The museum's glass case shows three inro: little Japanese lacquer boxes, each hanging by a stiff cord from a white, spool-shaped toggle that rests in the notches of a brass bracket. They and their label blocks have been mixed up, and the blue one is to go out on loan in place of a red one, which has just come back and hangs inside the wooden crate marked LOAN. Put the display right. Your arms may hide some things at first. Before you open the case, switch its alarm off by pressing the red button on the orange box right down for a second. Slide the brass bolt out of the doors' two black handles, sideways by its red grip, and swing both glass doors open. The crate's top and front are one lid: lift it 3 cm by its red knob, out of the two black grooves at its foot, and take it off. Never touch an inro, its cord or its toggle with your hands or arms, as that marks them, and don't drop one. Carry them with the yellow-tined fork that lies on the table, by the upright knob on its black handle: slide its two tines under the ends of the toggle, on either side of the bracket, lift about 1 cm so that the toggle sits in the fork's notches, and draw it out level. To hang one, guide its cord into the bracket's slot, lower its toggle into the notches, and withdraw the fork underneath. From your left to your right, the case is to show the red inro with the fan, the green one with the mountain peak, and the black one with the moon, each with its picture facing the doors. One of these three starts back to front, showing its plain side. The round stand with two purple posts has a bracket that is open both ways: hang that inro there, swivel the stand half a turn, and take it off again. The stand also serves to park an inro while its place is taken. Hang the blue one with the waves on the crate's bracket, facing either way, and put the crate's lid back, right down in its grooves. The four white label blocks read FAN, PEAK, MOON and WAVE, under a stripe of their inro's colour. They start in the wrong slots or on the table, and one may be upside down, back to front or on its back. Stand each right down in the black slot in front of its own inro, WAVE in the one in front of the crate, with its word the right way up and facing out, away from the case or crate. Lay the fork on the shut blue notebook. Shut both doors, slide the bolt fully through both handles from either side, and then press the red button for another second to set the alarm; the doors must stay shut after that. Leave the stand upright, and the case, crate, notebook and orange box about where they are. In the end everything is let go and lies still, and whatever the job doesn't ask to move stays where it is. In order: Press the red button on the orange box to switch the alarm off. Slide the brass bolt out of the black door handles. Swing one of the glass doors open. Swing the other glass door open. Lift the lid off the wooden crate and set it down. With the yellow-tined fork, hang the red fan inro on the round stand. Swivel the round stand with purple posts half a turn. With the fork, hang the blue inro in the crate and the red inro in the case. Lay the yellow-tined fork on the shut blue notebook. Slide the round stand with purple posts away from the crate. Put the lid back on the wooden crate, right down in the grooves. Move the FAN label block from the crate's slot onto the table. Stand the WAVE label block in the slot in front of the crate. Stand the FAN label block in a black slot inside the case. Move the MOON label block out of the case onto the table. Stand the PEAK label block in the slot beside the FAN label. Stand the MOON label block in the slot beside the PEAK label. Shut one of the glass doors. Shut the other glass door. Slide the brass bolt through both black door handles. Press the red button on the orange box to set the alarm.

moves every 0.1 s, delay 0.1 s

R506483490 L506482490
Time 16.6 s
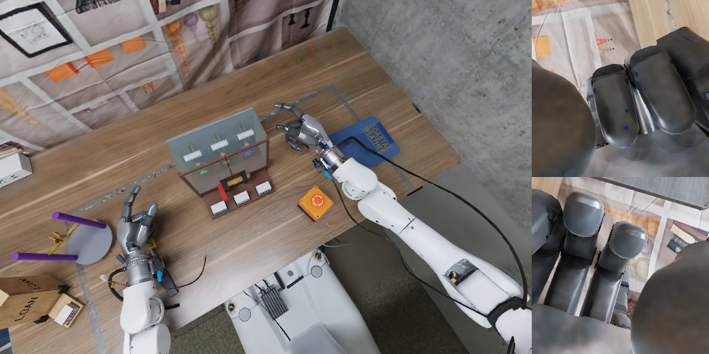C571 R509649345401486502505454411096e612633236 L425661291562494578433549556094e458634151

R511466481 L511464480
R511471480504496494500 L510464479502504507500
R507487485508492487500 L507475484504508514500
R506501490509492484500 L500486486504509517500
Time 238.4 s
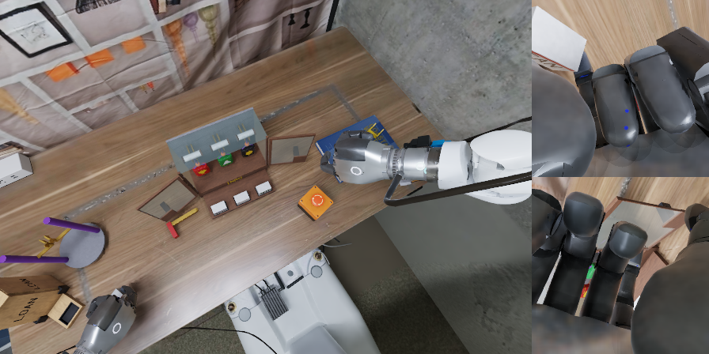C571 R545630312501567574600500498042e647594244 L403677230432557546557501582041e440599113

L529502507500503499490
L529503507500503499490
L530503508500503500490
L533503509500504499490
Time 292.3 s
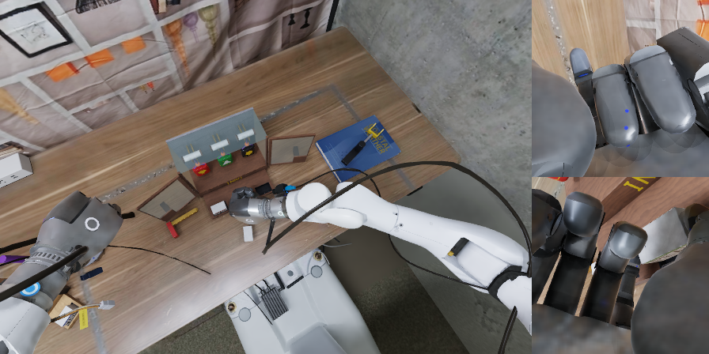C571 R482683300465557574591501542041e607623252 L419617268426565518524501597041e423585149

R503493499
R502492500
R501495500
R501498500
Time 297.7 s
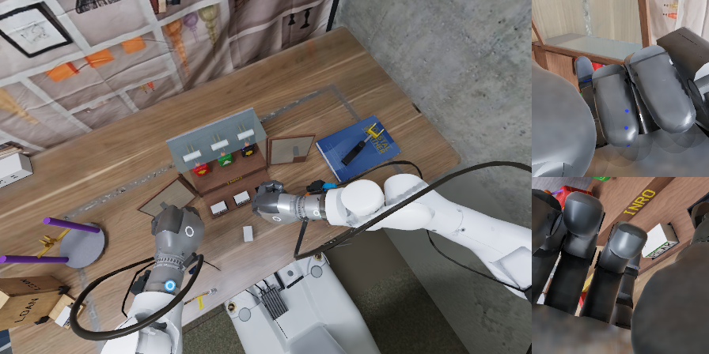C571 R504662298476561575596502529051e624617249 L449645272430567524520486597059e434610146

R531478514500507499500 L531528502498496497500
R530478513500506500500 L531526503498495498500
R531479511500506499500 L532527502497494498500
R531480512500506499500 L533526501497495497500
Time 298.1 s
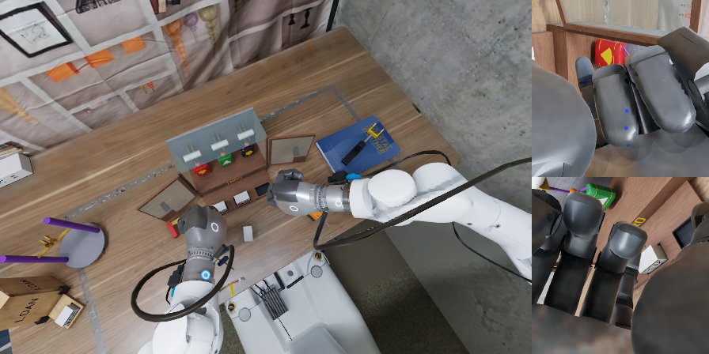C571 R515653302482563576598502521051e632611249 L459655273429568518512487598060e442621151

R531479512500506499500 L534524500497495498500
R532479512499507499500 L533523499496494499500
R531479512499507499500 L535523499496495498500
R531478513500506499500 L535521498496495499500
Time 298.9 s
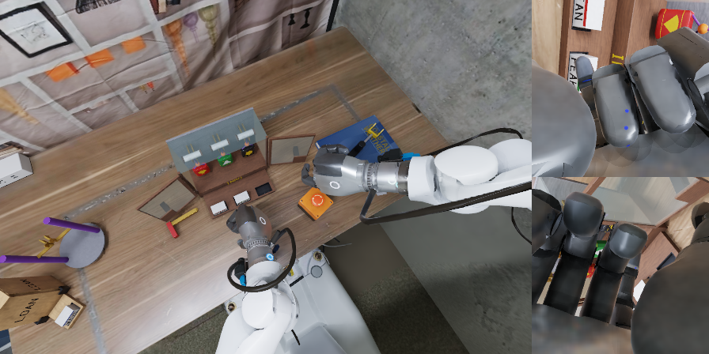C571 R536637309494565576600502506051e643600245 L484670273430571500496496600060e463635163

R516491506499504499500 L514508498498497500500e523509503
R516491507499503499500 L518508498498498500500e525509501
R514493507500503499500 L514508497
R512495505 L510506499499498500500
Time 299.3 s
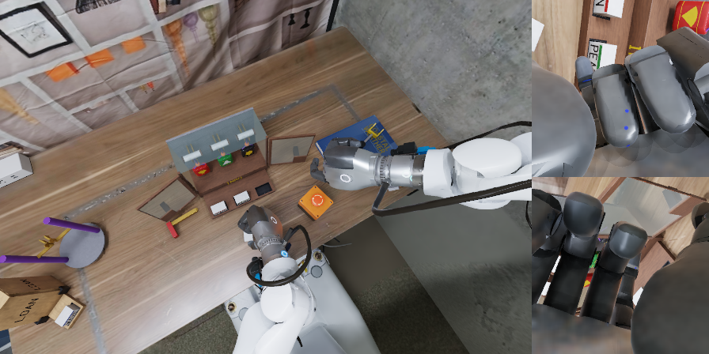C571 R541633310498566575600501502051e645598245 L490673273430571496492498600060e471638165

R509496503 L508505499
R508496503499502499500 L508504499499498500500e518505498
R508496503 L507504498e520506497
R508496505 L508505498
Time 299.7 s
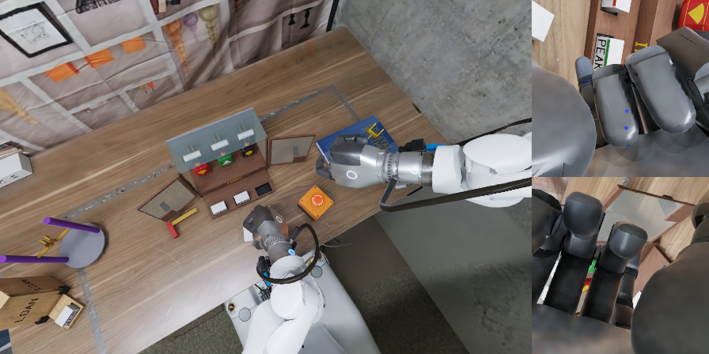C571 R543631311500567575600500500051e646597244 L493674272429571494490499600060e476640165

R507496504500502500500 L505504499499499500500
R505499502 L503501500
R503500501 Le508502498
R502501501 Le507502498
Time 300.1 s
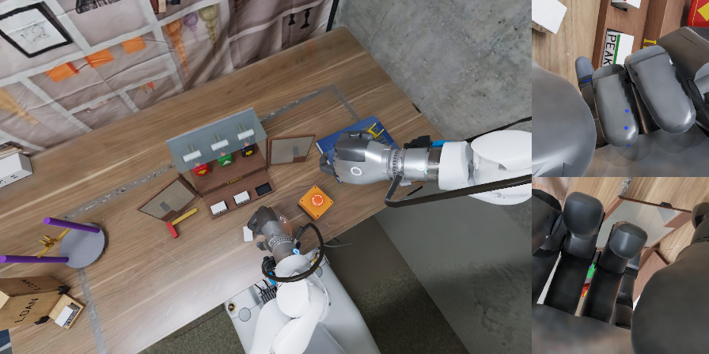C571 R545630312501567575600500499051e646596244 L495676272430571492489500599060e480641165

R502501501
hold
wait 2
L493510500
L489518500
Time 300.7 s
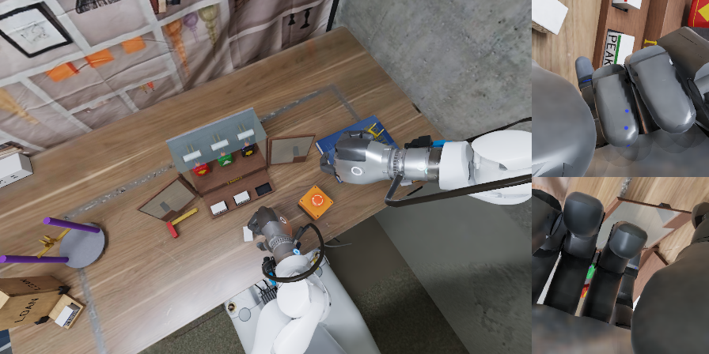C571 R546630312501567575600500498051e646596244 L495676272430571493490500599060e481641164

L488519497
L490515497e505503490
L490512498e507503490
L491513497
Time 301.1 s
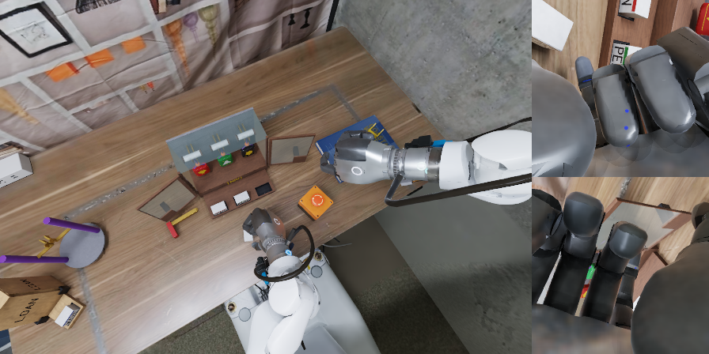C571 R546630312501567575600500498051e647596244 L491682272429571493490499599060e480641161

L492510498
L492508498
L493507498
L494507498e505502495
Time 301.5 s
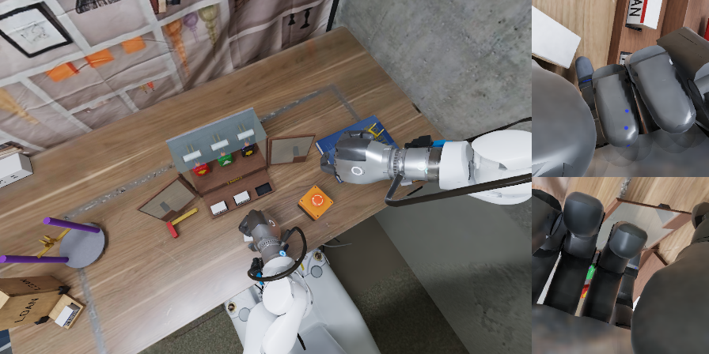C571 R546630312501567575600500498051e647596244 L488685272429571493490500599060e481642159

L496505498e507502495
L499504498499499499492
L501502500500499499492
L502501501500500500489
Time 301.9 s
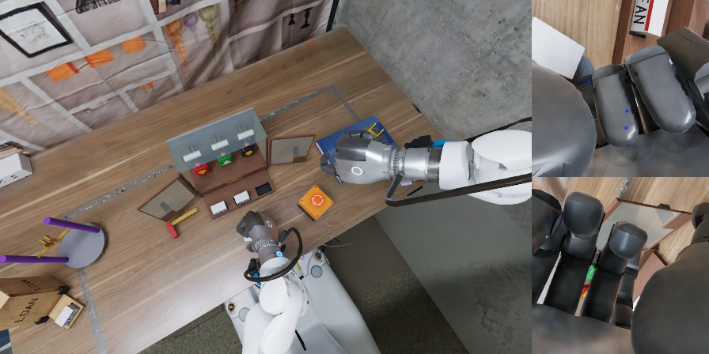C571 R546630312501567575600500498051e647596244 L487686271430571492489500599056e482642158

L503501501500500500493
L502501501500500500460
L502501500500500500460e506501499
L501501500500500500463e506501499
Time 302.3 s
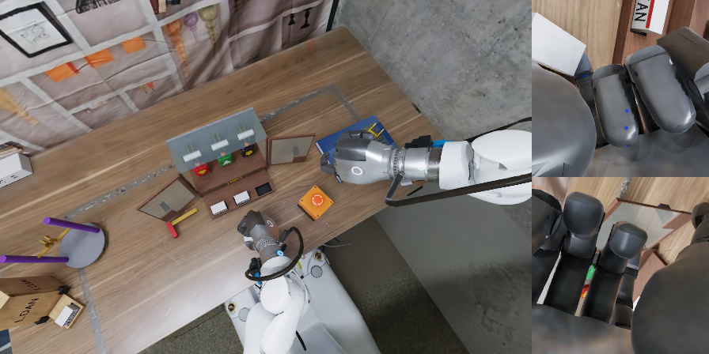C571 R546630312501567575600500498051e647596244 L487686272430571492489500599041e483642158

L501501499499500499463
L499501499499500500463
hold
hold
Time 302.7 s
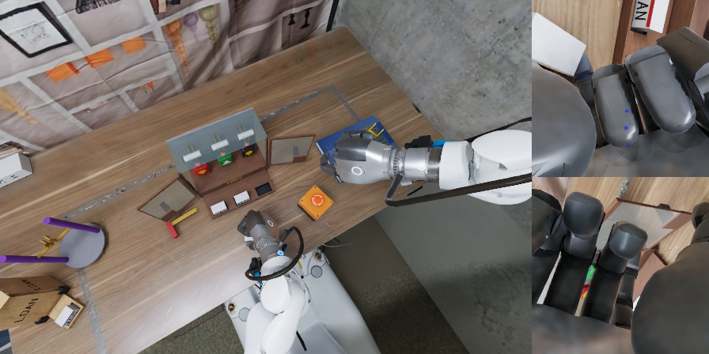C571 R546630312501567575600500498051e647596244 L488687272430571492489500599041e484642158

hold
hold
L500486500
L500471500
L503469509502506498490
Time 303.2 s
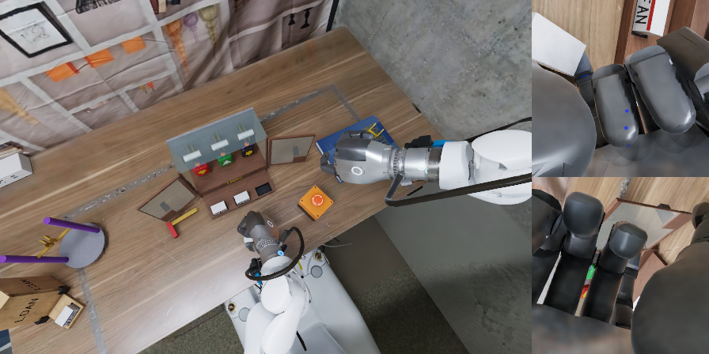C571 R546630312501567575600500498051e647596244 L487685270430570491489502599041e483642158

L504476516504513496490
L503487517504517497490
L502491518504518497490e479495502
L505494519503519498490e479493505
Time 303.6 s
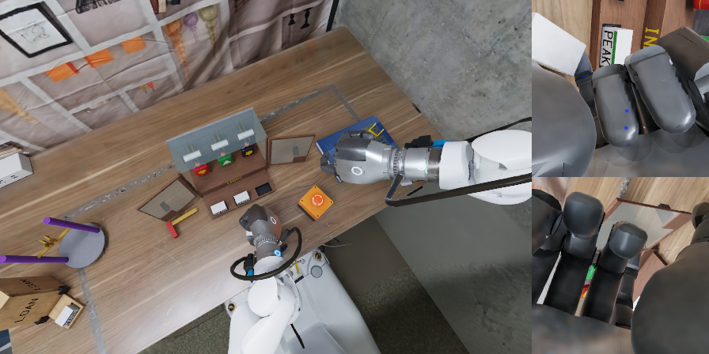C571 R546630312501567575600500498051e647596244 L491678276433574506508499600041e477641160

L505495519503519498490
L506497519503519499490
L506498519503519500490
L507499519502519501490
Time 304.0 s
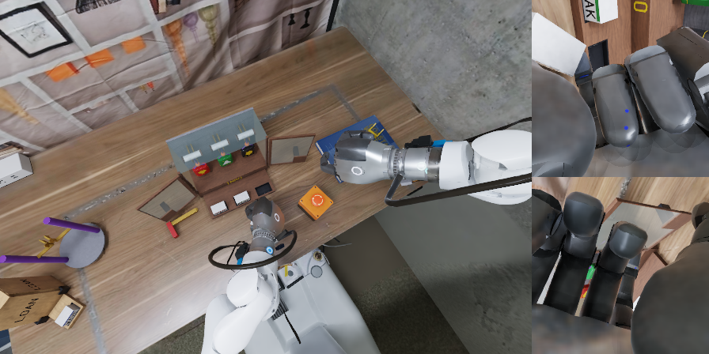C571 R546630312501567575600500498051e647596244 L494677283440576527535494594041e468637163

L507499519502520502490
L508500520502520502490
L507500520501520502490
L505500522500520503490
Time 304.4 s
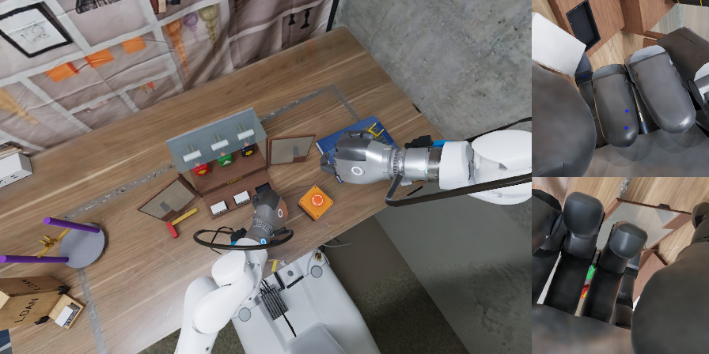C571 R546630312501567575600500498051e647596244 L498677290450574545560492580041e460632171

L502499523500520504490
L500498525500519504490
L499497525500519504490
L498497524499518505490
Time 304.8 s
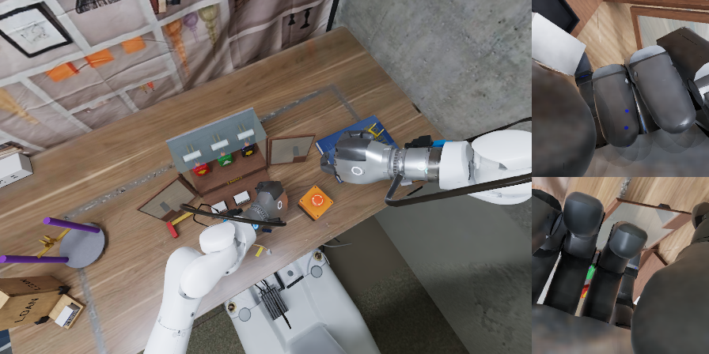C571 R546630312501567575600500498051e647596244 L500677299461572557580495560041e454622184

L497498520499516504490
L498498516499513503490
L498500508499506502490
L500504504
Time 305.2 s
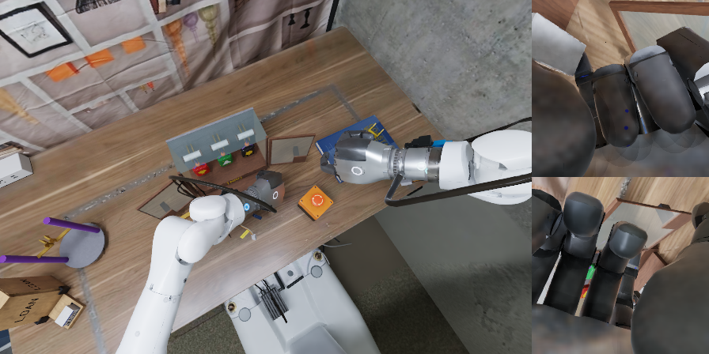C571 R546630312501567575600500498051e647596244 L499676306470571564590499543041e452612196

L501508501
L501509500
L502508501
L503508501
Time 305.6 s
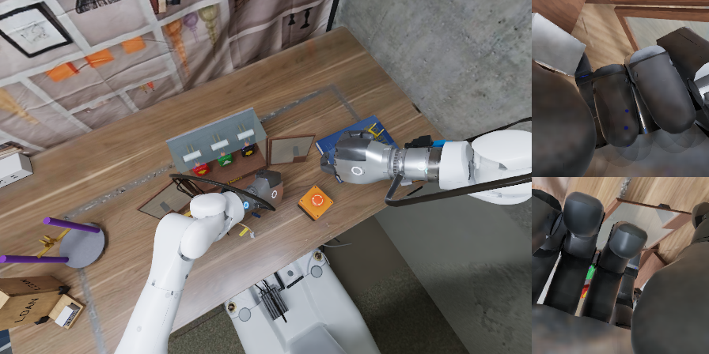C571 R546630312501567575600500498051e647596244 L498678307469571564590500543041e452611197

L503508500
L502506500
L502503500
L502501500
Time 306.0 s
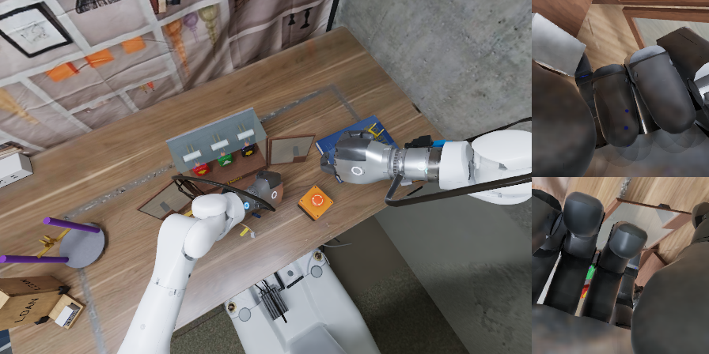C571 R546630312501567575600500498051e647596244 L498681307470571563590500543041e453612197

L502500500
L502500500
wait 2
L501502501501499501490
L501504502502498502490
L502506501
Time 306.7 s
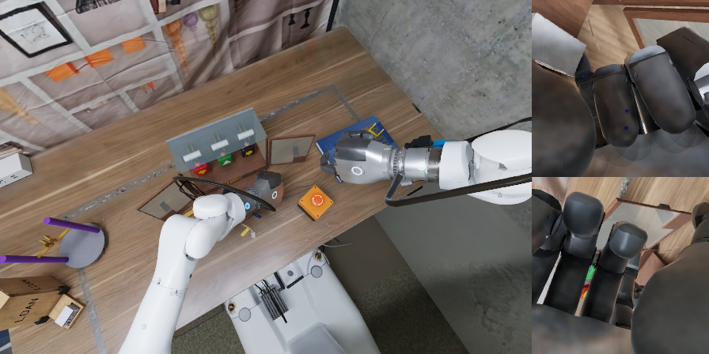C571 R546630312501567575600500498051e647596244 L498682308468570564590501544041e453612197

L502506500
L500505500
L499506500
L500506501
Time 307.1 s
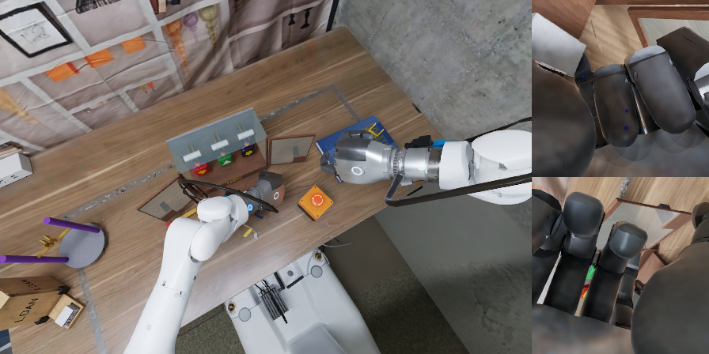C571 R546630312501567575600500498051e647596244 L499683308468569565590500544041e454613196

L499507501
L499505500
L499502500
L499502499
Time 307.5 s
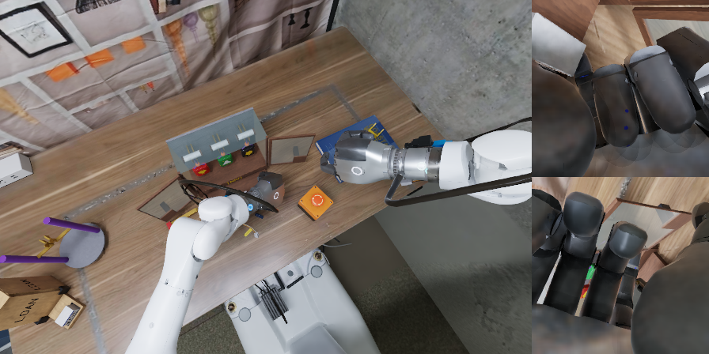C571 R546630312501567575600500498051e647596244 L499685308468569564590500544041e455614197

L499501499
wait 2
L499501501500500500516
L500500502500500500516
L499501502500500500515
L500500501
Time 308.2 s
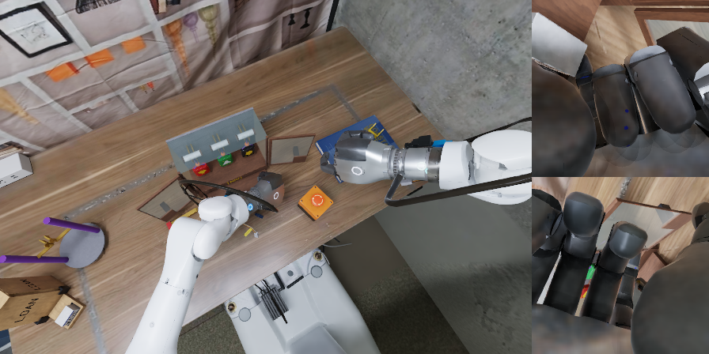C571 R546630312501567575600500498051e647596244 L499685309468570564590500544049e455614197

hold
hold
L503487493
L507476485
L504468484501499500500
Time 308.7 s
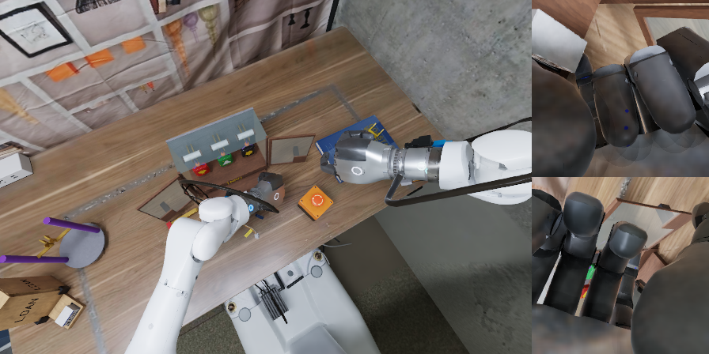C571 R546630312501567575600500498051e647596244 L499683307467570564589501545050e454614196

L498466486
L478464490503495498500
L462462494505491497500
L453462494505489498460
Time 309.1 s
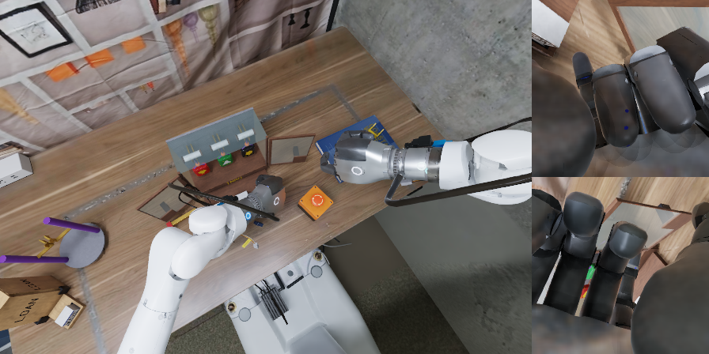C571 R546630312501567575600500498051e647596244 L496671301466569564587499549050e449614189

L456460492504489498460
L459458491504489497472
L458457491504488497492e481492477
L458457489502486496500e483491479
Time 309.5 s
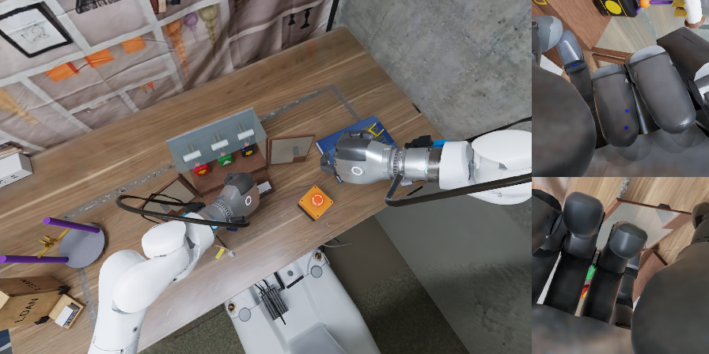C571 R546630312501567575600500498051e647596244 L479656297459568561579493561000e441613179

L458456489501485496500
L457457489500485496500
L455459489499484496500
L457467493498485497500
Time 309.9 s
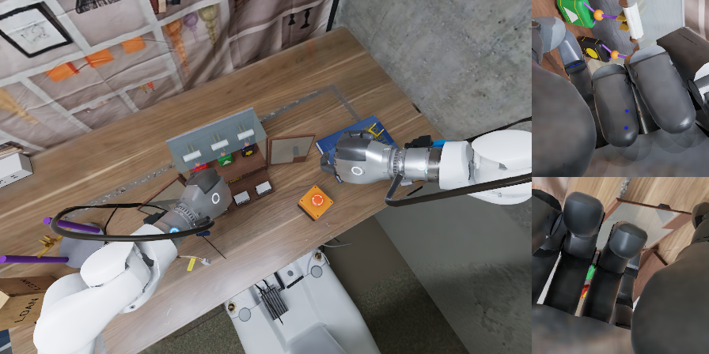C571 R546630312501567575600500498051e647596244 L464640292452571551564489576000e436610173

L461474496498487497500
L464478497497488497500
L476486499498492499500
L475489501497492499500
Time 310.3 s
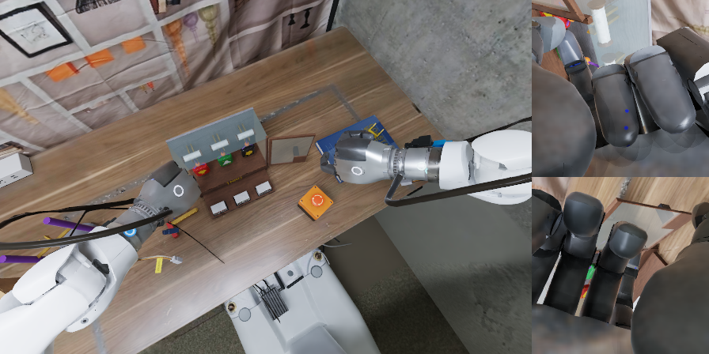C571 R546630312501567575600500498051e647596244 L450631290447575539550490586000e433605172

L470492501495491497500
L460490502495489497500
L473492502497493499500
L476496503497494499500
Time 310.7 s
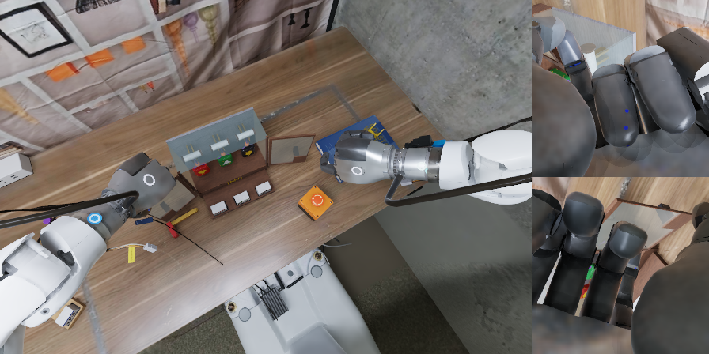C571 R546630312501567575600500498051e647596244 L439628290446579528539494592000e431601174

L476500503496494498500
L472499503496494499500
L478499503497495499500
L485499503498497499500
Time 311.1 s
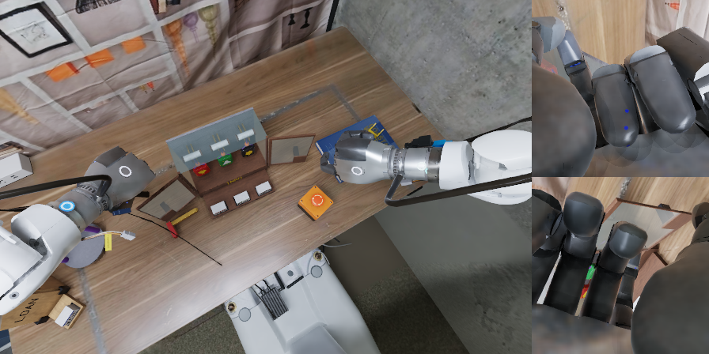C571 R546630312501567575600500498051e647596244 L429628291445581520531498595000e430597177

L491504502498498499500
L495507501
L497508501
L497507500500499500500
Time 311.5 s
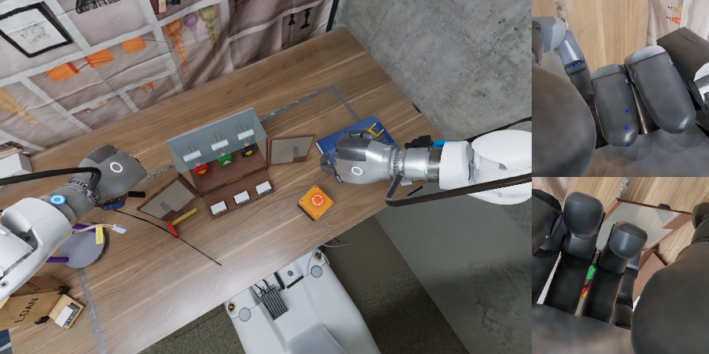C571 R546630312501567575600500498051e647596244 L425629292445582517529500596000e430596179

L497508500
L498508500
L498506501499500499500
L498505500
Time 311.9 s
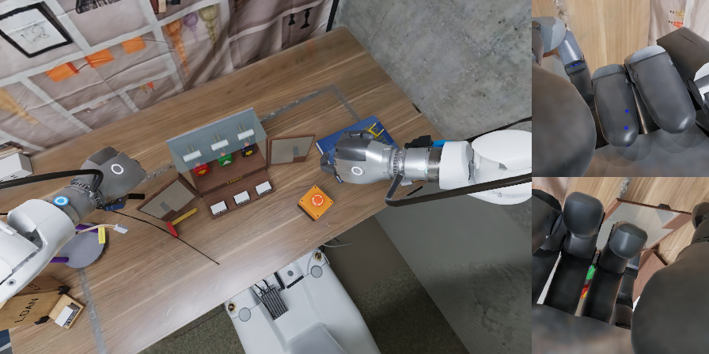C571 R546630312501567575600500498051e647596244 L424632292445582516528500596000e430597179

L499502500
hold
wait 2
L501508500
L501518500
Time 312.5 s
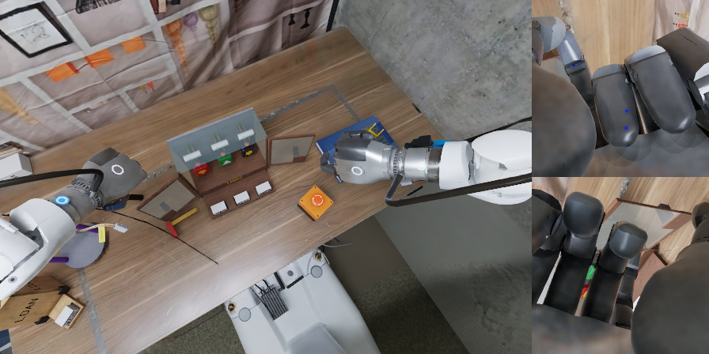C571 R546630312501567575600500498051e647596244 L423634292445582515528501596000e430597179

L506520494
L511515489
L514506484501502500500
L515501480
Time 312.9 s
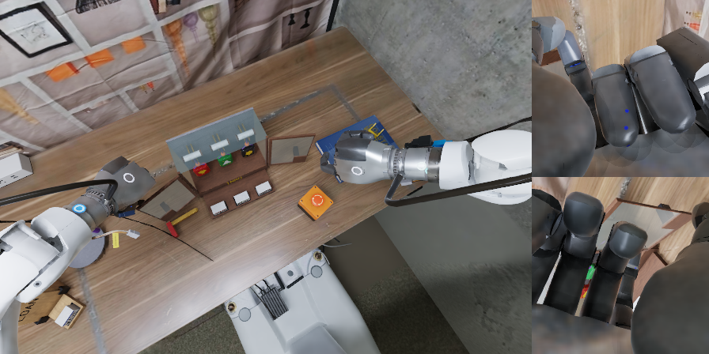C571 R546630312501567575600500498051e647596244 L426640290445582516528501596000e431601175

L519499478500503500500
L522500478500503500500
L527500480500504500500
L531500481500504500500
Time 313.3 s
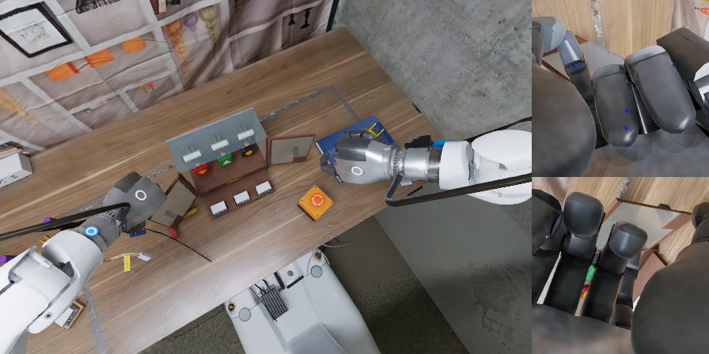C571 R546630312501567575600500498051e647596244 L434640282446582518532500595000e431604168

L528500485500504500500
L530501489500504500500
L534501493500505500500
L533501495500505500500
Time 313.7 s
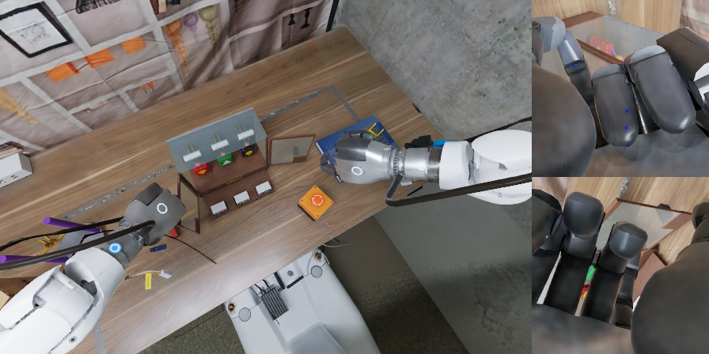C571 R546630312501567575600500498051e647596244 L445640277447582521537500593000e431606164

L534501500500505500500
L536502505500506500500
L534501507500506500500
L530501513499505500500
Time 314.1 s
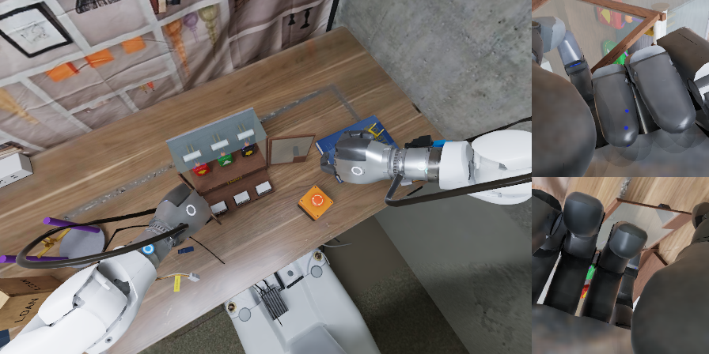C571 R546630312501567575600500498051e647596244 L458640277448582525543500590000e434609167

L529500519500504500500
L525500518500504500500
L519501519499504500500
L515500523500503500500
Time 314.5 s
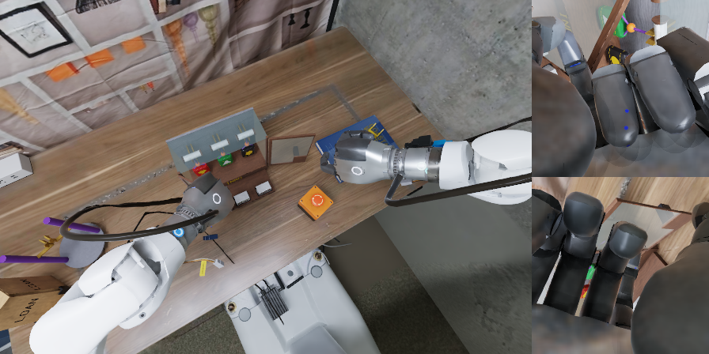C571 R546630312501567575600500498051e647596244 L468640284450582528549500587000e437610175

L513500525500503500500
L512501524500504500500
L507500525499503500500
L505500524499503500500
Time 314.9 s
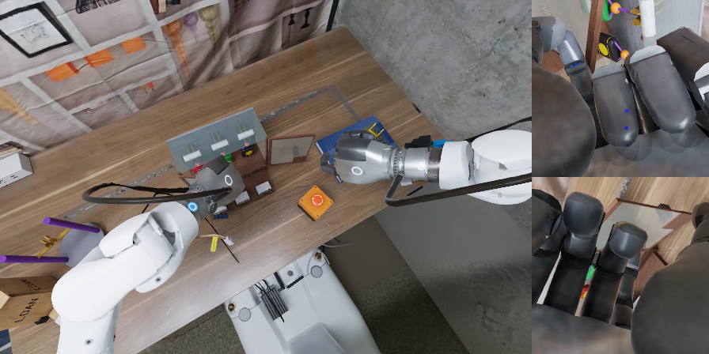C571 R546630312501567575600500498051e647596244 L473640294451582530553500585000e440608185

L502500517
L500500513
L500500512500501500500
L500500512
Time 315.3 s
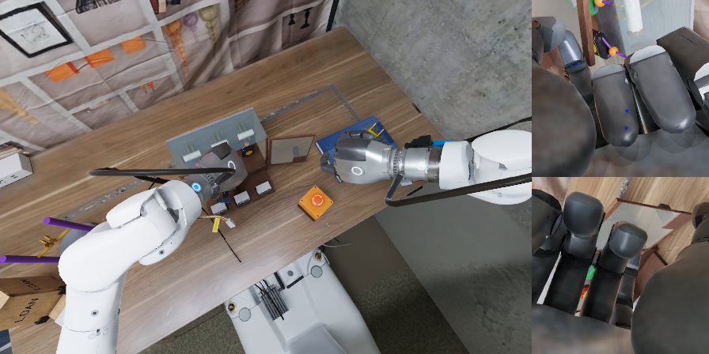C571 R546630312501567575600500498051e647596244 L474640301452582531555501584000e442605191

L500500507500501499500
L500500506
L499500507500501500500
L499500507
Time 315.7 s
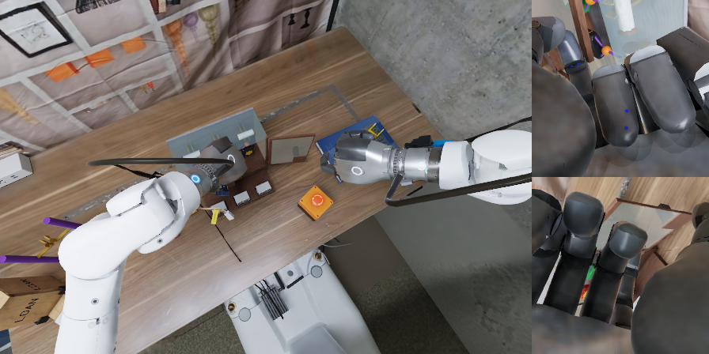C571 R546630312501567575600500498051e647596244 L474640304453582532556500583000e442603194

L499500507
L499500507500501500500
L499499506
L499499503
